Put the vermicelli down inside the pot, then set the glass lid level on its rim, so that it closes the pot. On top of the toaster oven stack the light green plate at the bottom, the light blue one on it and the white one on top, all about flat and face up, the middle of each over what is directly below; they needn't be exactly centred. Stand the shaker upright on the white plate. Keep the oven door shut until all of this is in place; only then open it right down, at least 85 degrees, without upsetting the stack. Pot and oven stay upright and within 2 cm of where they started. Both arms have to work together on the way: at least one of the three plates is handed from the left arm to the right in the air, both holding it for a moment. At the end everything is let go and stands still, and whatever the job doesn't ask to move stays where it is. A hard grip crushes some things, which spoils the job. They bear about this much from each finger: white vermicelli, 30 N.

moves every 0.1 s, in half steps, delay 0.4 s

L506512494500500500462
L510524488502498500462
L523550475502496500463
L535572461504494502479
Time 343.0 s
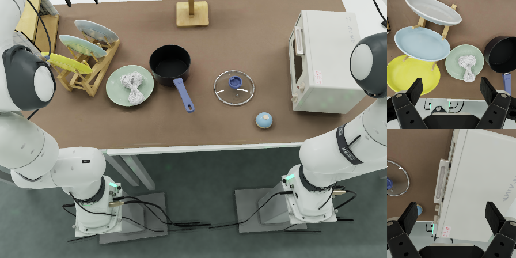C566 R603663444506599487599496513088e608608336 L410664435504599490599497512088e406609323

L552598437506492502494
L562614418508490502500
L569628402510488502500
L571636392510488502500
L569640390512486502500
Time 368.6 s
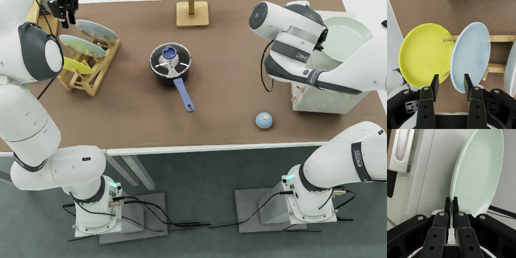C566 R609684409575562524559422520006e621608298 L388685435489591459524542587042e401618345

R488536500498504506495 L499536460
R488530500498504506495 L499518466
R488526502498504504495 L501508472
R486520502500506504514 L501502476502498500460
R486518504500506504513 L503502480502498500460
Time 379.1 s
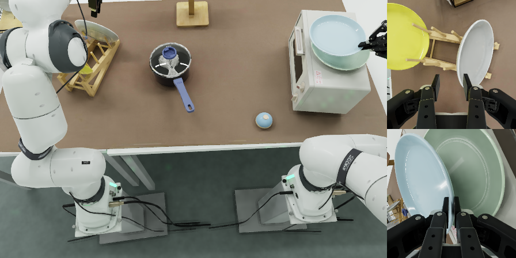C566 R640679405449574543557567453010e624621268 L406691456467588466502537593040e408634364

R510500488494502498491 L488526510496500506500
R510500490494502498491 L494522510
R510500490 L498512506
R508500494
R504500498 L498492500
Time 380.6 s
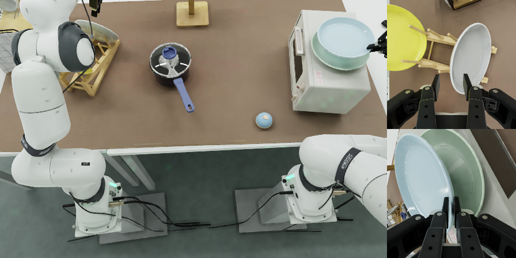C566 R645679403451576543556565449010e622620269 L404694459465587464499538592040e410640369

R500508500 L496506492
R502516502498500500491 L492514490
R502526502 L486530484
R504538504496500498491 L482542484
R504540504 L479550481
R506542504 L481552477
R504540504 L487546478504496496500
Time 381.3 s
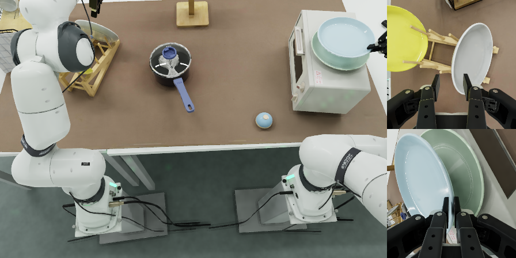C566 R645679403451576543556565449010e622620269 L404694458465586463499539592040e409639369

R504536502 L493538478504496496500
R502530500 L502526484504494496500
R502522500 L508516488504494494500
R502518500504498498515 L512510494506492494460
R502514500504498498515 L514508498506492494460
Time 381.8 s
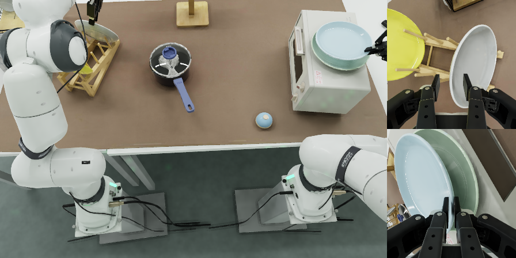C566 R645683404452578540556563446010e622618271 L399702456463585463501540592040e407635365

R502514500504498498515 L514508500506492494461
R502514500504498498506 L514510500506492494477
R510512492 L510508498504494496492
R516506482 L508506496502494498493
R525496477 L506492492502494498493
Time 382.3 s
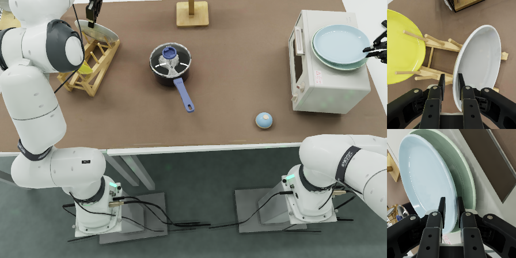C566 R645685404452578540556563445022e622618272 L398704454462585463501540592016e406633363

R527490471 L504476488
R527476469 L501446478
R525460467 L497416470
R501438474502494502500 L505396462502504498493
R475422481502490504500 L513388456504510496493
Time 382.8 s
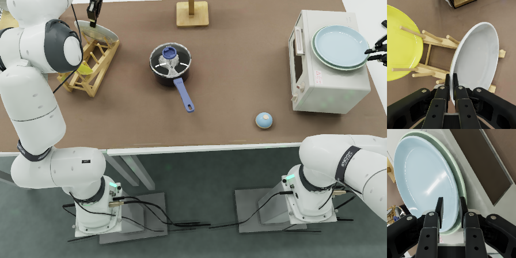C566 R648687403453578541556563446025e622618271 L399704454465587464500538592007e405631362

R416426504504482504500 L557412456512524484493
R365434524504476506500 L597440455521536475493
R321440543504472508500 L635464454529548467493
R294448552504472512500 L651476448535554463493
R286454552504472514512 L658480442539558463493
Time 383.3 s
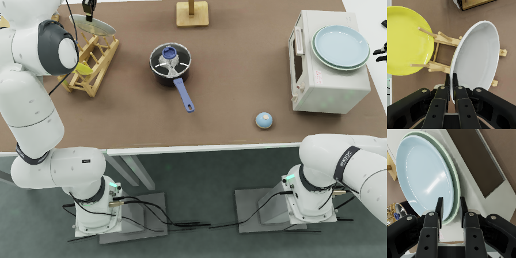C566 R651682399452578540558563448025e621619270 L402691449468589467499535594007e406626355

R290456552504472514512 L658480440543560463493
R295458550504474514511 L656480442545560463493
R298458553504474514500 L656478444545560463493
R300462557502474514500 L659476448547560463493
R300464561500474512500 L665474453549560463493
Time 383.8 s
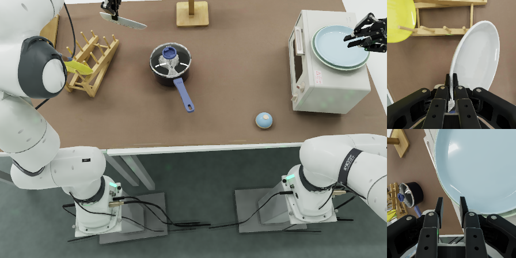C566 R621673407444577532566564461031e623619271 L432684443489599492527511596007e409613333

R304464563500474512500 L673472453549560463493
R304462567498474510500 L677470453549560463493
R324482561498478510500 L677468455549560463493
R344500556498482508500 L677466457549558465493
R381516545498488508500 L659468462545554469493
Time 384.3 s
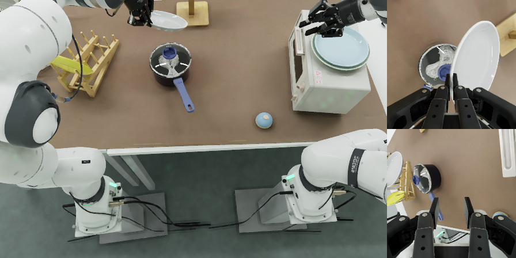C566 R585668415435572524569569477037e628615280 L465682433520596520552472581007e413607308

R411520532500492506500 L645468466541550473493
R441508520500496506500 L617468475535542481493
R462492511500498508500 L596470485528534485493
R470480505500498508500 L572474496520526493493
R474476503500498510500 L554478503514522496493
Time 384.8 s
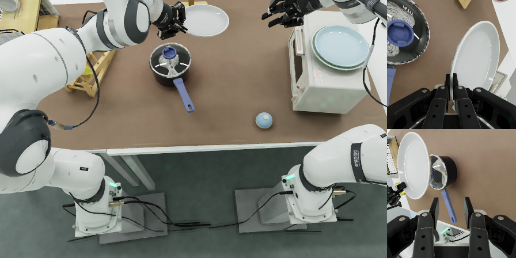C566 R558669423432572515570570485037e626609296 L496680425552579534559439553007e413607299

R474478503500498510500 L544480509510518500493
R474480501500498508500 L542480511510518500493
R478486501500498506500 L544480509510518500493
R482492500 L546482507510518500493
R490496500 L544480509508516500493
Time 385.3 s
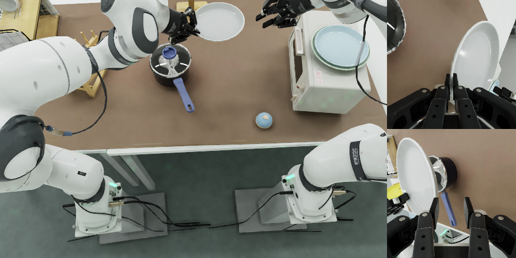C566 R555672425432572515570570485037e624608300 L505679421561570536558429540007e411607298

R496502502 L534480513506510498493
R500502502 L520484513504506500493
L508490510
L500496504
L496498498
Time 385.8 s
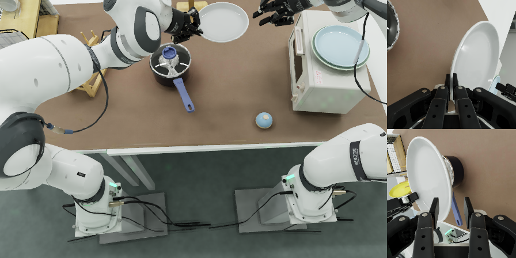C566 R552669425429569515568572486037e624608300 L508678421563570535560428535007e411607300

L494500496
L494500494
L494500494
L494500494
L494500494
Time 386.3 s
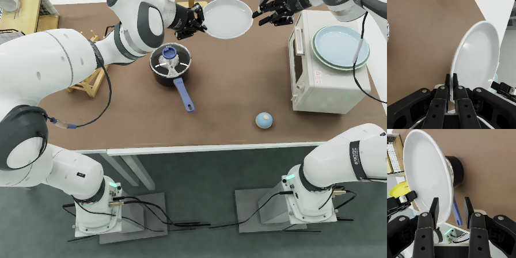C566 R552669425430569515568572486037e624607301 L511676423564569534560427533007e412607303

L494500494
L494500494
L494500494
R500502502500500496500 L494500494
R496504504502500492500 L494500494
R486516510502500490500 L494500494
R476528513502500488500 L494500494
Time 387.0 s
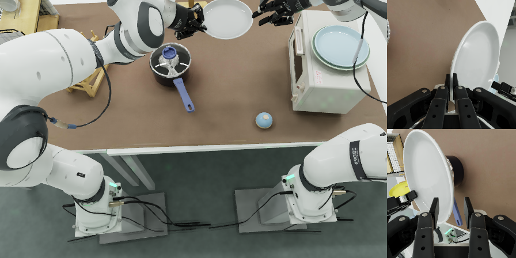C566 R552669425430569514568572486037e624607301 L511676423564569534561428532007e412607303

R476536517502502488500 L496500496
R477538519502504490500 L498500498
R486528516502504492500 L498500500
R492518512502504494500
R496508508502504496464
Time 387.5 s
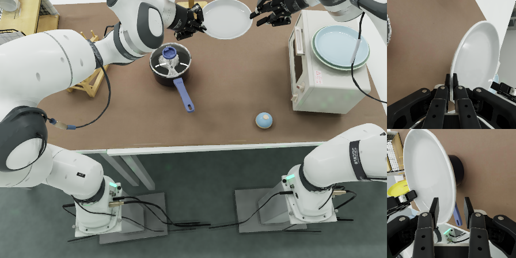C566 R549670425430570514569571487037e623607301 L510676422564569534561428533007e412607303

R496504508502502498464
R496502506502502498465
R496502506502502498481
R500504506502504498490
R502504506502504498490
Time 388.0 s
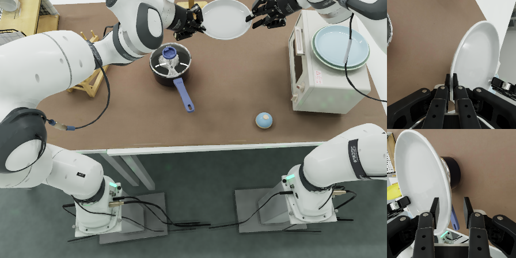C566 R547674427433572514571569487028e621606304 L510676422563569534561428533007e412607302

R502506506500504498490
R504506504 L504498500
R504506502 L504498500
R504506502 L504498500
R504506500 L504498500
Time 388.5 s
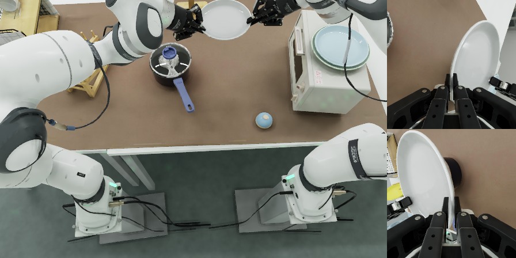C566 R546674427433572515571569487010e621606304 L509677422563569534561428533007e412607302

R506506500 L504498500
R504506500 L504498498500502498525
R504504500 L504496500500500498525
R504504498 L504496500500500498525
R500500494 L502498500500500498514
